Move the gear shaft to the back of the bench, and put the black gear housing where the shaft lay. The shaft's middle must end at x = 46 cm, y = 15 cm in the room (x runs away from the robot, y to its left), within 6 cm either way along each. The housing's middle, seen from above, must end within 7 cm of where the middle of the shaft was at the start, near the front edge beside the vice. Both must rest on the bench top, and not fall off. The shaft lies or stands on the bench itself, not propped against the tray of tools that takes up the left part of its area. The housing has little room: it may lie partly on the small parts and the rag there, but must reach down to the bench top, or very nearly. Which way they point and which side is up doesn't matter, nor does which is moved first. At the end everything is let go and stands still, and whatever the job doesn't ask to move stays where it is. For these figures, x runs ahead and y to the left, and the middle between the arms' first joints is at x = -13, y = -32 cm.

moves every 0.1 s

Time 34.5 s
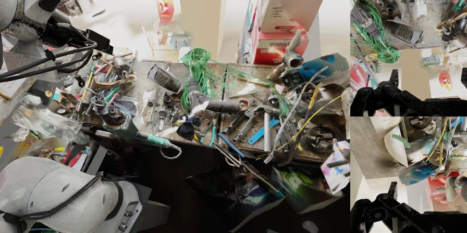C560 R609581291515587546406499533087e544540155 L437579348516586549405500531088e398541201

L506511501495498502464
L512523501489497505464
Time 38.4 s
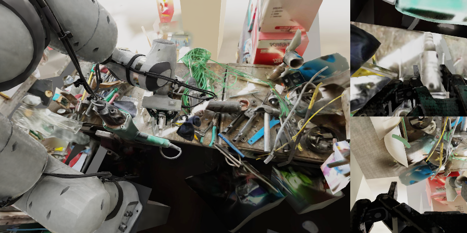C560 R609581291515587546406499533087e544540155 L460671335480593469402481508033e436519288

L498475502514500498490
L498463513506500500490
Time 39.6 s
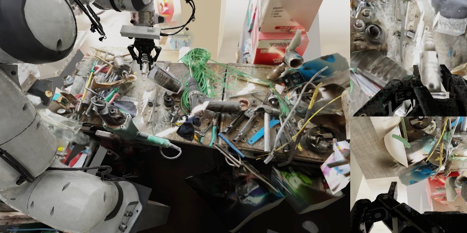C560 R609581291515587546406499533087e544540155 L446640390480590461402481505033e435531309

L486501564493498500490
L492500540496499500490
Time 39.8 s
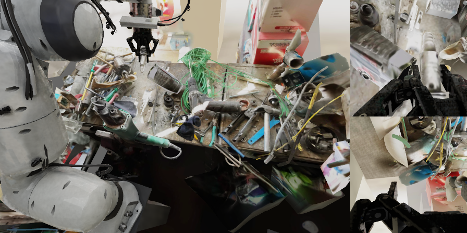C560 R609581291515587546406499533087e544540155 L443641402481588457402481505033e436541319

L494513530497500500490
L493525529497500500490
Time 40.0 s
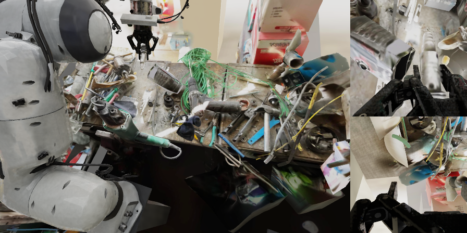C560 R609581291515587546406499533087e544540155 L442644407480587456402481505033e436549325

L491544527
L495552513
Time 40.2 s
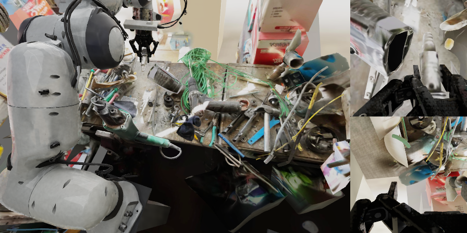C560 R609581291515587546406499533087e544540155 L439656411481586453402481505033e436559331

L500535501
L501520501
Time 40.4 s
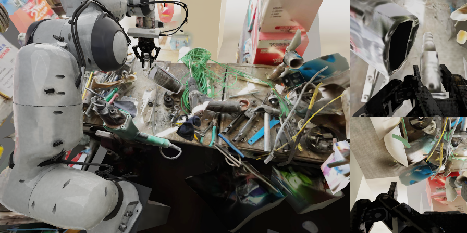C560 R609581291515587546406499533087e544540155 L440662411481587454402481505033e437562332

L499509501
L499504501
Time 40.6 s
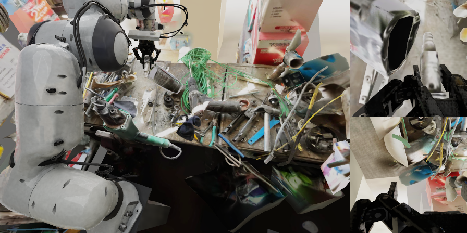C560 R609581291515587546406499533087e544540155 L439664412481587454402481505033e437563332

hold
L500498501
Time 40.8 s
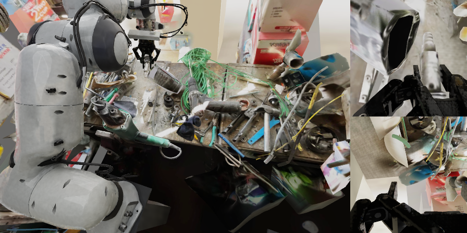C560 R609581291515587546406499533087e544540155 L439664412481587454402481505033e437563332

hold
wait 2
L501508501
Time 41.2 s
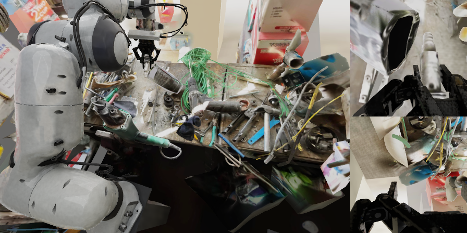C560 R609581291515587546406499533087e544540155 L439664412481587454402481505033e437563333

L501517502
L502522502500499500490
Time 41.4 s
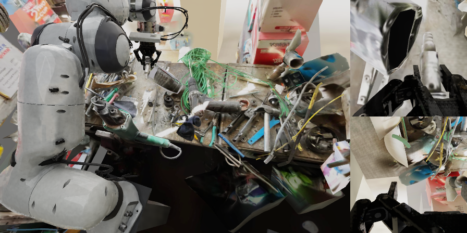C560 R609581291515587546406499533087e544540155 L439668412481586454402481505033e437565333

L501519502
L501512502
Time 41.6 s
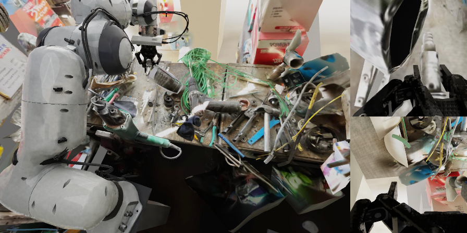C560 R609581291515587546406499533087e544540155 L439672412481586453402481505033e437567334

L501509502
L501506501
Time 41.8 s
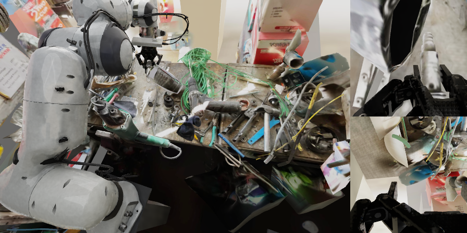C560 R609581291515587546406499533087e544540155 L439674412481586453402481505033e437568334

L501502501
hold
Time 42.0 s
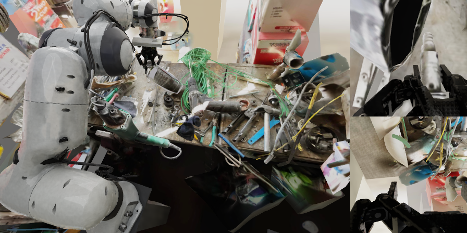C560 R609581291515587546406499533087e544540155 L440674412481586454402481505033e437569335

hold
L500500500501500500514
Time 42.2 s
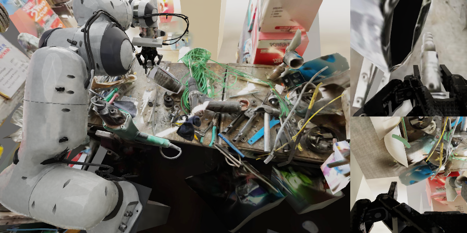C560 R609581291515587546406499533087e544540155 L440674412481586454402481505033e437569335

L500499500501500500513
L501491500500500500513
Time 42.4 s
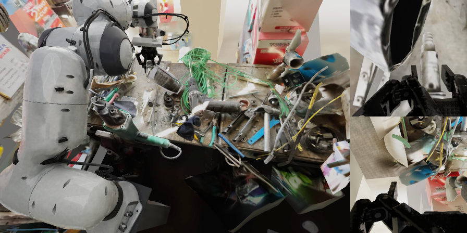C560 R609581291515587546406499533087e544540155 L440673413481587454402481504043e437568334

L501483499500500500507
L502467499
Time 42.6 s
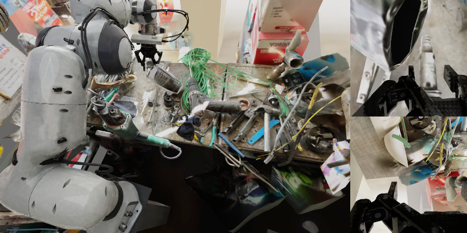C560 R609581291515587546406499533087e544540155 L440668413481587454402481504046e437566333

L501455499
L504445494503496499540
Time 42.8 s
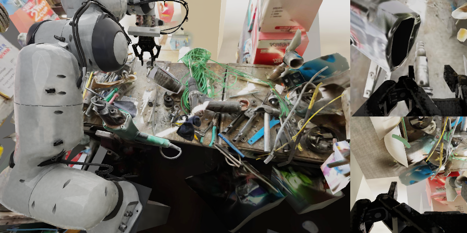C560 R609581291515587546406499533087e544540155 L440661413481587454402481504046e437562332

L507445491507492498540
L512460483513486496539
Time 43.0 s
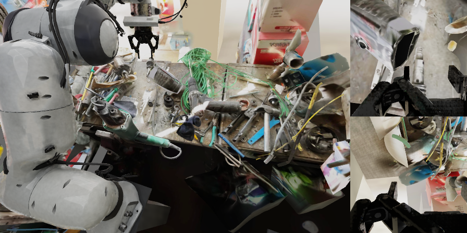C560 R609581291515587546406499533087e544540155 L443645411487591460402483494062e435549325

L510481484512488496530
L512489479516485495521
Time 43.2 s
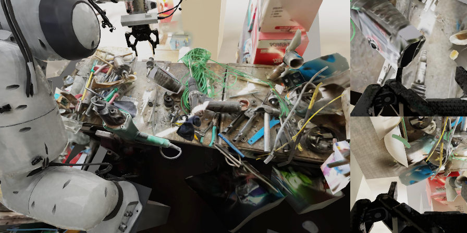C560 R609581291515587546406499533087e544540155 L445642408494595468402488482079e434538317

L509493486512488496513
L513487477517484496500
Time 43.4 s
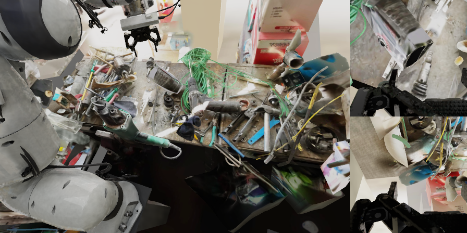C560 R609581291515587546406499533087e544540155 L447638405500598478405493471088e432530308

L517489474521476495500
L521497468527473497500
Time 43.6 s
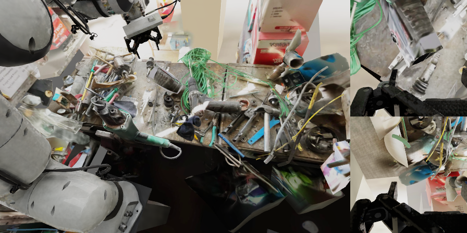C560 R609581291515587546406499533087e544540155 L452636401505600495412503452088e430522296

L519503463526473499500
L517514471523476502500
